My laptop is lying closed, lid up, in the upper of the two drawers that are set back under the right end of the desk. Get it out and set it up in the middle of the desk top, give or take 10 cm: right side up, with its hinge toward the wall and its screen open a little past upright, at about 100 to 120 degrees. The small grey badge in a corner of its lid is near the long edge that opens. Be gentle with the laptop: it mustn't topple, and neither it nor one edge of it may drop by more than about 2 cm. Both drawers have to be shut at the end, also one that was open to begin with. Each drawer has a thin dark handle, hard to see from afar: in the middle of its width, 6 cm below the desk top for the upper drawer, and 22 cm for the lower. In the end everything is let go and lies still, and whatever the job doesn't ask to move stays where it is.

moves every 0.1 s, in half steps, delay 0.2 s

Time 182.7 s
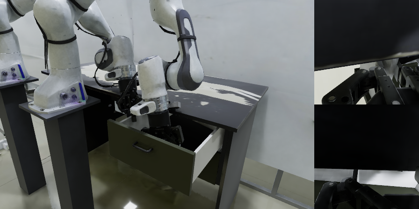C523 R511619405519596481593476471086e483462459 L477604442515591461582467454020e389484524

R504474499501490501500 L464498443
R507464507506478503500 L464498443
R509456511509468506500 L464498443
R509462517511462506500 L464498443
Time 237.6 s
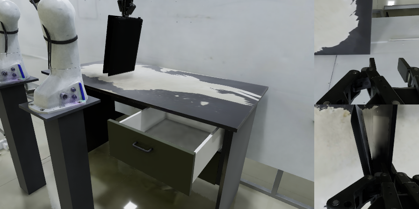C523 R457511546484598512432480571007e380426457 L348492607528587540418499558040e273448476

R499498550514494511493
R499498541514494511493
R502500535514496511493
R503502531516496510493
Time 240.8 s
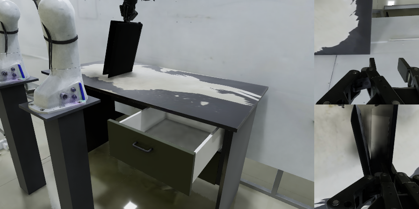C523 R457516553477595519431470566007e389423459 L348492607528587540418499558040e273448476

R546522470513500518493
R552526464513500521493
R553530460514500525493
R553534457515498528493
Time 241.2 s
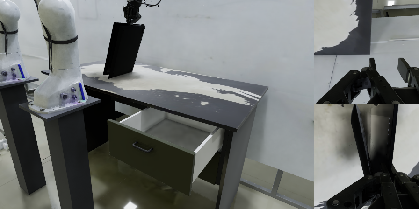C523 R462518550471593524434462565007e394422459 L348492607528587540418499558040e273448476

R555538455516498529493
R555542455515496531493
R553548457516496532493
R552550458516494535493
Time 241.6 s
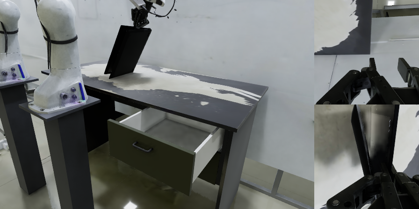C523 R471522544462586533439449561007e404421461 L348492607528587540418499558040e273448476

R548554460516494535493
R546558461517494537493
R543560464517494537493
R539562466519494535493
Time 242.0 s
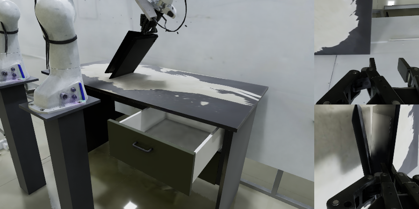C523 R481528537451577541447436556007e419421462 L348492607528587540418499558040e273448476

R534562468517494534493
R529562473517494534493
R522560477516494532493
R517554483515494531493
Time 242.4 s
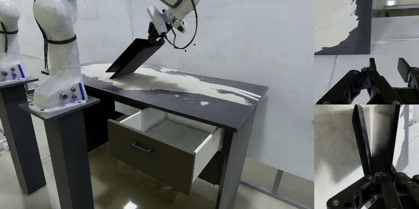C523 R489536532441565548456425549007e436425463 L348492607528587540418499558040e273448476

R506542489512494525493
R498536493509494523493
R491530494507494521493
R487526496507494521493
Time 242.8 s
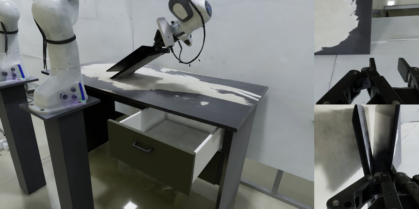C523 R495543528435555552464417543007e450431463 L348492607528587540418499558040e273448476

R482522496506494517493
R480520495506494517493
R480520495506494517493
R479520493506494517493
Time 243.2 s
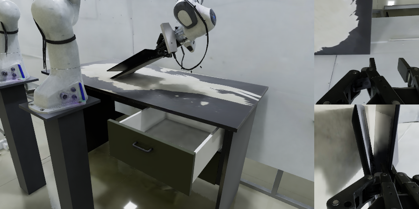C523 R498546527432551553468414540007e457434463 L348492607528587540418499558040e273448476

R479522493506494517493
R479520493506494517493
R476516496504494515493
R473512496503494514493
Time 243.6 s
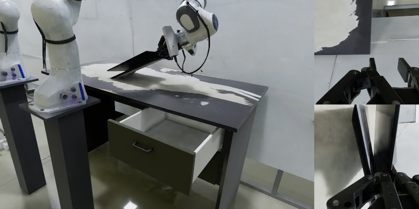C523 R499548527431548554470413539007e460437462 L348492607528587540418499558040e273448476

R470508499503494511493
R469504500503494511493
R467504499503494511493
R467502499502494510493
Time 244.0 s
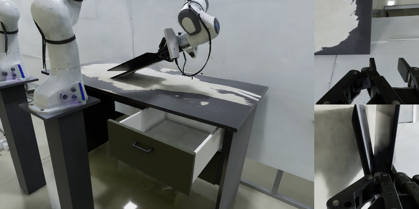C523 R500549526430546555472412538007e462438462 L348492607528587540418499558040e273448476

R473502499502494510493
R480502497500496506493
R487500496
R493500493
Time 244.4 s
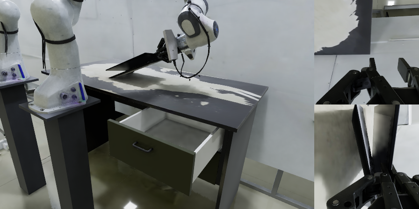C523 R497550527428542554475410536007e464439462 L348492607528587540418499558040e273448476

R496498493
R496500493
R500506492499498501493
R504512490500500506493
R511522489502500510493
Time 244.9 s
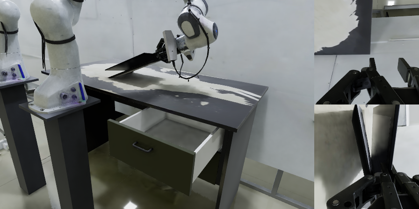C523 R496550527427541554476410535007e464440462 L348492607528587540418499558040e273448476

R518530490502502516493
R520528494503502514493
R524524498499504516493
R525520502493504518493
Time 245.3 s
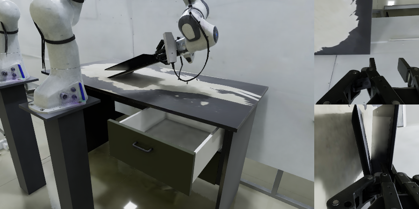C523 R496552525425538555479409535007e466442461 L348492607528587540418499558040e273448476

R526512505489506523493
R524508507485508524493
R524506510485508524493
R524504510483510523493
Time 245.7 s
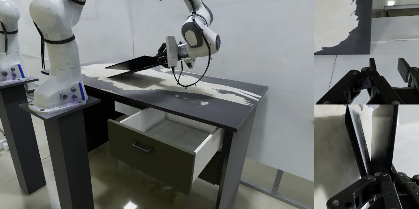C523 R497554525423532556488408536007e471446460 L348492607528587540418499558040e273448476

R524502512481510523493
R526498514481510523493
R526496517481512523493
R527496518481512523493
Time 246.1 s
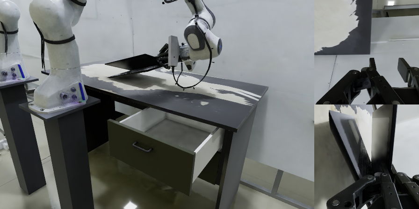C523 R498554525421528555498410543007e473449460 L348492607528587540418499558040e273448476

R529494519479512522493
R529494522479512522493
R529496522483512517493
R526498519489510511493
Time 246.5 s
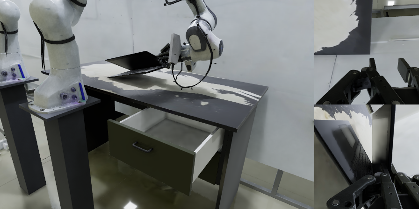C523 R498553525420525555508414551007e475450460 L348492607528587540418499558040e273448476

R526502517493510507493
R524502515494508506493
R523502517496508504493
R524502518496508504493
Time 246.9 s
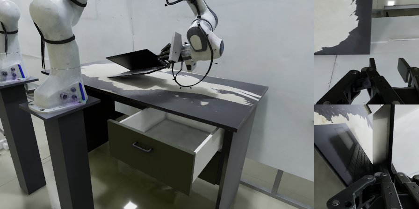C523 R499552526420524554512417554007e475451461 L348492607528587540418499558040e273448476

R523502517497508503493
R517500514
R510500507
R504498504
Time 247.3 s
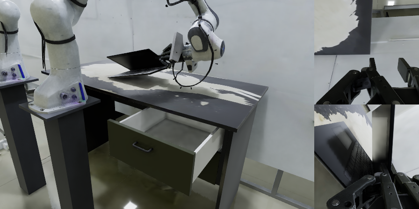C523 R501553527421524556514418556007e476452462 L348492607528587540418499558040e273448476

hold
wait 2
R500496503499500504493
R503494506494502509493
R509494508489504514493
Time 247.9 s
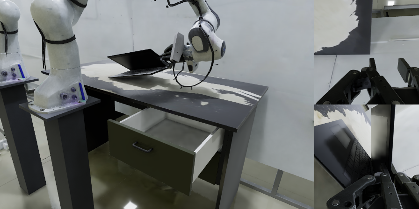C523 R502553528421524557516418556007e476453462 L348492607528587540418499558040e273448476

R511494511486504520493
R513494513483504523493
R514494514483504523493
R516496515483504523493
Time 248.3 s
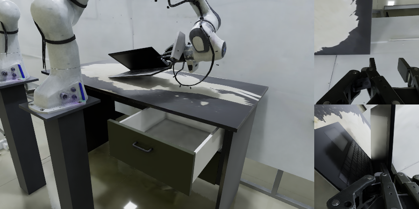C523 R503552529421522557522423560007e477454462 L348492607528587540418499558040e273448476

R516494515482504524493
R519496515482504524493
R519496515482504524493
R520498517482504524493
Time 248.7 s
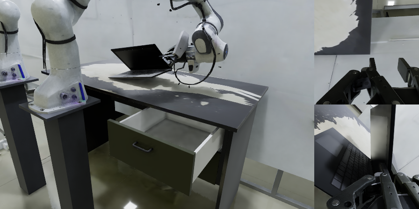C523 R505552531420519558532433567007e479457463 L348492607528587540418499558040e273448476

R520498517482504524493
R520498517482502524493
R521500518482502524493
R521500518482502524493
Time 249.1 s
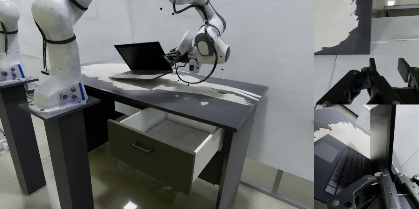C523 R508551534420515558541444572007e481461465 L348492607528587540418499558040e273448476

R521502518481502526493
R523502519481502526493
R523502519481502526493
R523504519481502526493
